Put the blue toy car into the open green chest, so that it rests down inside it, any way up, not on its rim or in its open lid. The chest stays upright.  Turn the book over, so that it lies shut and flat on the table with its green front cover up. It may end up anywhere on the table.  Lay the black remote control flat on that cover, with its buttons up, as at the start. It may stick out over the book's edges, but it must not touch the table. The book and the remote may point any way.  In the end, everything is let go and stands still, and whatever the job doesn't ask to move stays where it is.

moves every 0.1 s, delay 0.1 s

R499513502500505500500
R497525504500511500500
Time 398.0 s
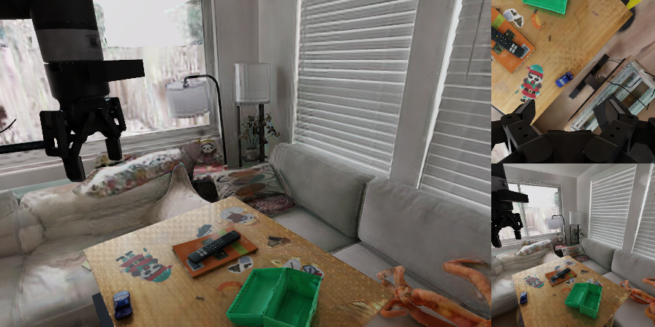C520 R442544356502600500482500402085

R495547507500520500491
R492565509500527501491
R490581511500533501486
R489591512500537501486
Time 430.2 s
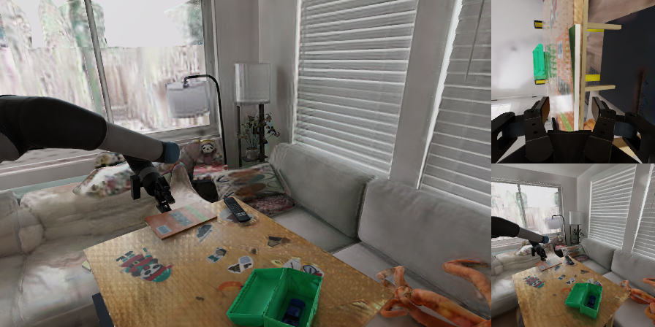C520 R438619463559525424484597519052

R511505487481500485484
R509504489487500490486
R507502492492500494487
R505501495496500497463
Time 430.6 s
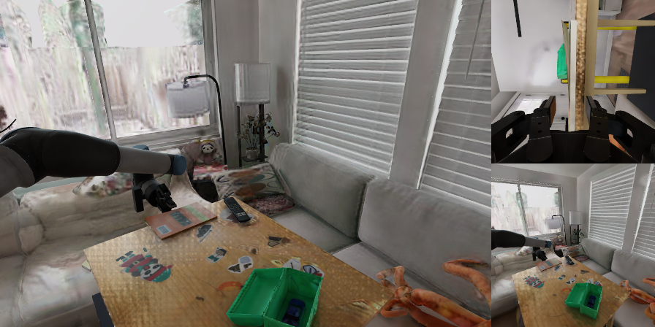C520 R440621460562503421497600502037

R504501497498500498464
R503500498499501499464
R503500498500501499464
R502500498500501500478
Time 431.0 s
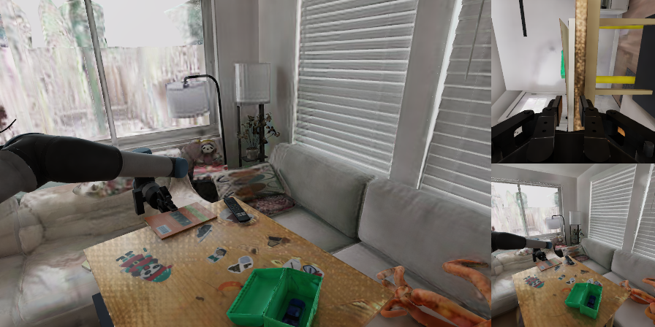C520 R441621460562500421500600500015

R501500499500501500491
R500500499500500500493
R500500499500500500493
R500500500500500500493
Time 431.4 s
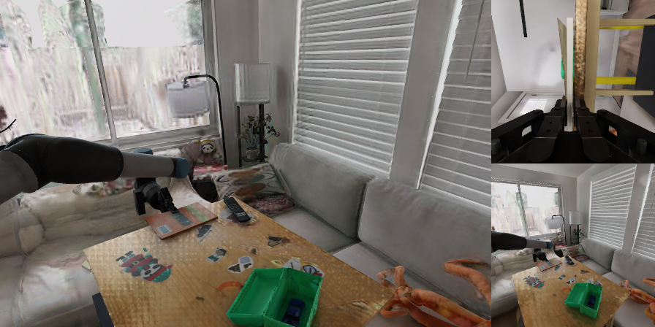C520 R441621459561500421500600500007

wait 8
R499486500
R499472500499500501493
R499463500493500510493
R499457500486500518493
R500451500477500531493
R500447500469500540493
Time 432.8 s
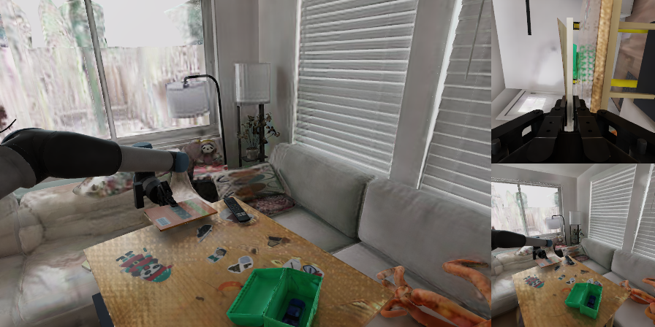C520 R441614459561500421493600495007

R499446500463500548493
R499446499459500553493
R499452499456500557493
R499458499455500558493
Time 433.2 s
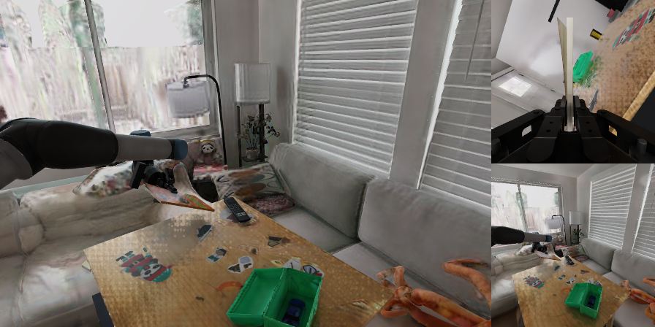C520 R441602460561500421458585468007

R499466499454500559493
R499472500454500559493
R500481500454500560493
R500487500454500560493
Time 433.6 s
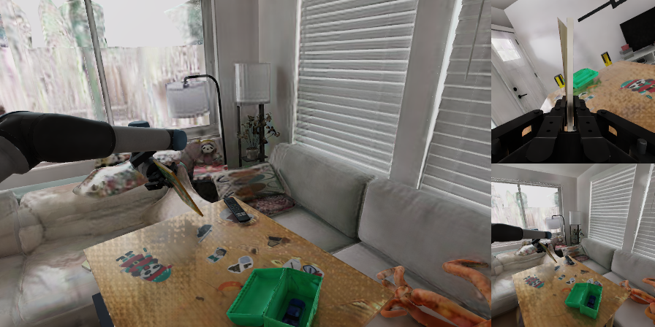C520 R441593459561499421425530442007

R500496501454500560493
R500503500454500560493
R500512500454500560493
R500518500454500559493
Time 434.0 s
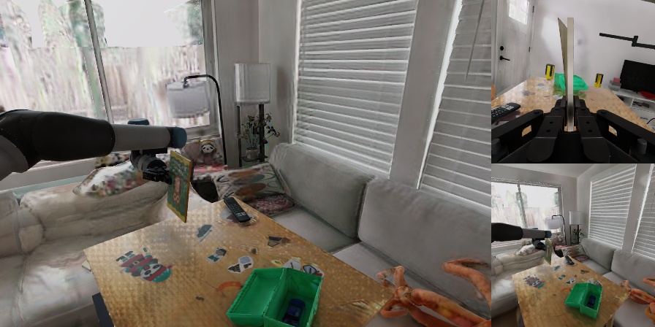C520 R441592459561500421423475441007

R500529500454500559493
R500538500454500560493
R499546500456500557493
R499550500458500555493
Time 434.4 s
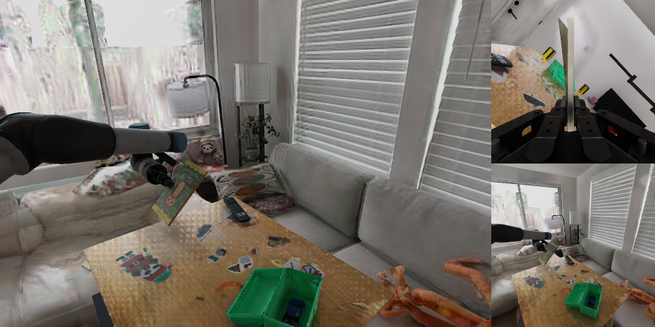C520 R441598459561500421449423461007

R499548500463500548493
R499544499467499542493
R499543499476499530493
R499543499484499520493
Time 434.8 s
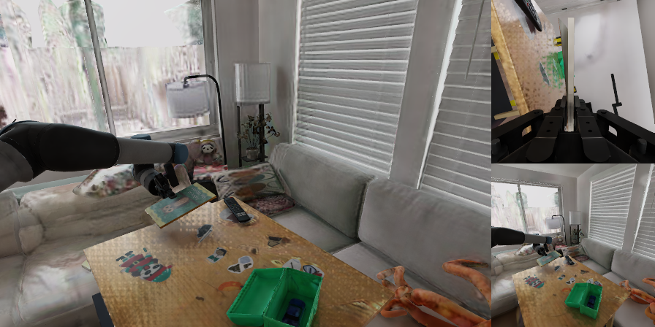C520 R441609460561500421486401490007

R499539499491500511493
R499535500495500506493
R499525500498500503493
R499517500
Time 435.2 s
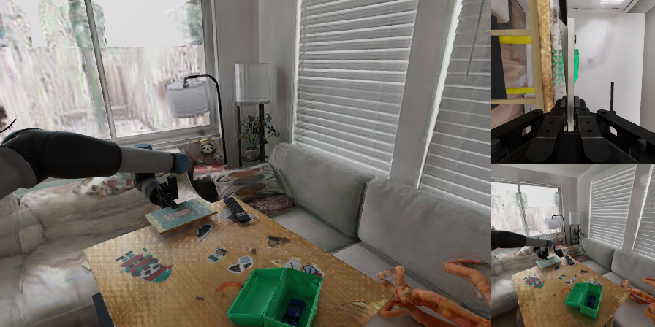C520 R441617459561500421499400500007

R499510500500500501519
R499506500500500500519
R499504500500500500519
R499503500499500500519
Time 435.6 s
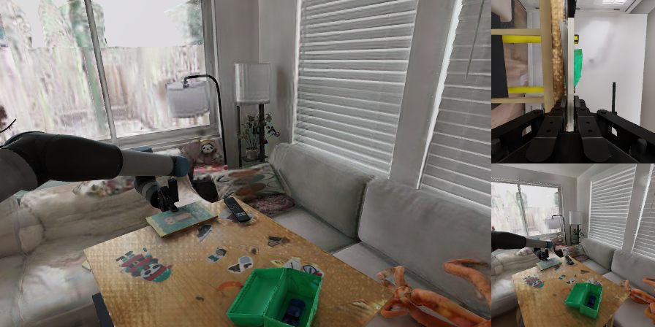C520 R441620459561500421500400500012

R499502500499500500509
hold
hold
hold
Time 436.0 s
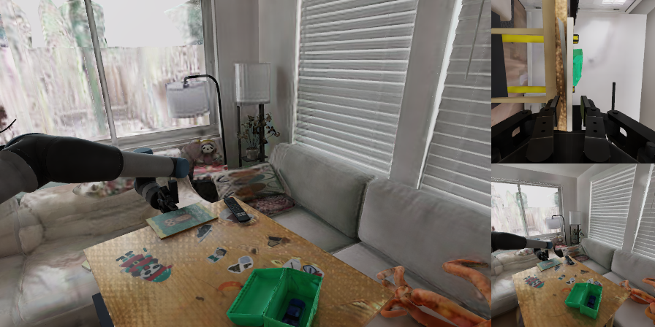C520 R441621459561500421500400501026

hold
hold
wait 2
R497499505504500503500
R493500510508500505500
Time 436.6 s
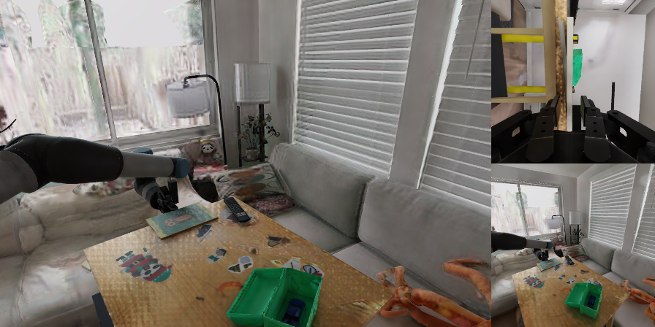C520 R441621459561499421500400501026

R489499515511500508500
R485498519514500510500
R486498518514500510500
R487497517512500509500
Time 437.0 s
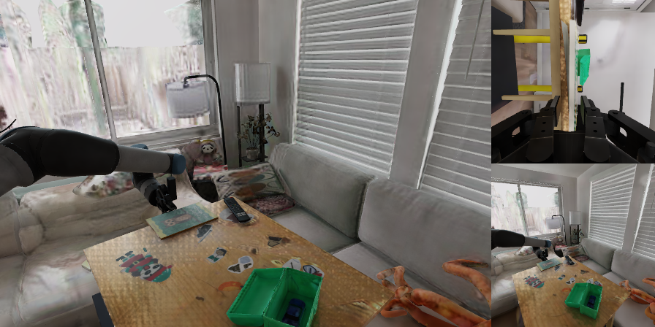C520 R439622462561509421506400493026

R491497512509499507500
R494497508506499504500
R498489503503500503500
R501480499
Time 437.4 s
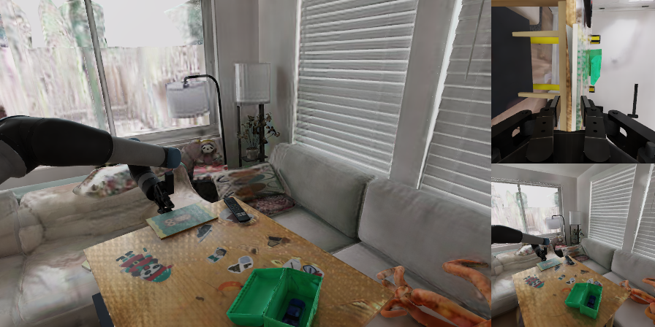C520 R436622466560519423512402485026

R508480491
R513484484
R518489478
R521493475
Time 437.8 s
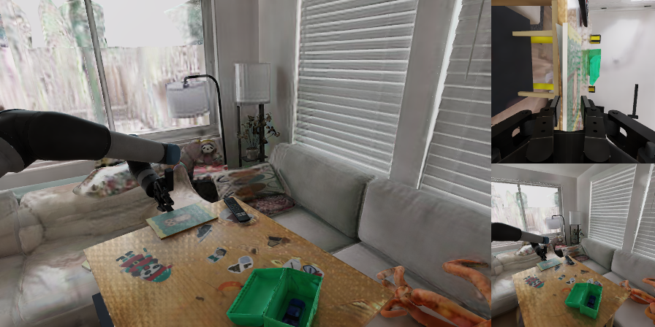C520 R437618464560520423513402485026

R518495479
R513496485
R509496491
R506496495
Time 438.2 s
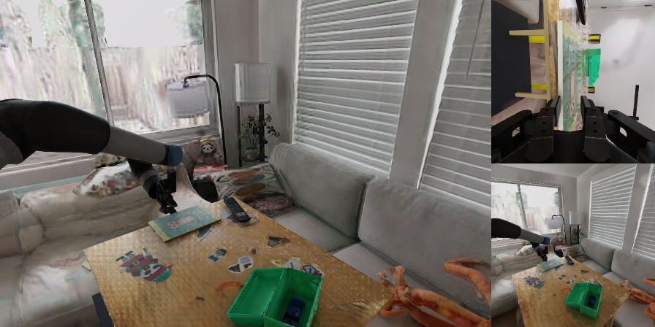C520 R440618459560520423513402485026

R505496497
R504497499
R502498500
hold
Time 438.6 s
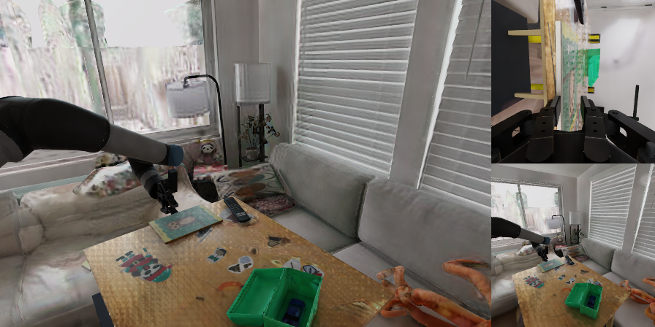C520 R442617458560520423513402484026

hold
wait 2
R498492503506500504500
R496484505512500509500
R497474507522500516500
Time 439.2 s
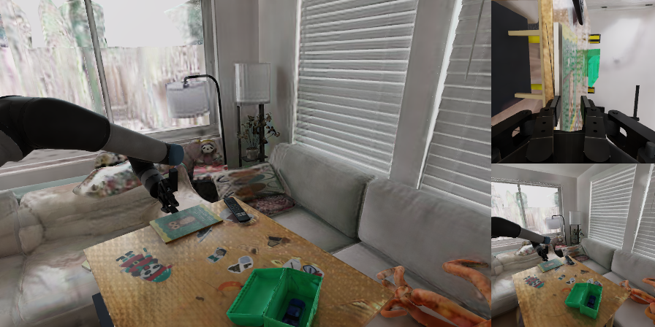C520 R442616459560522423514402483026

R499465508530500522500
R508465508529492528500
R516467508526484532500
R529475506520475534509
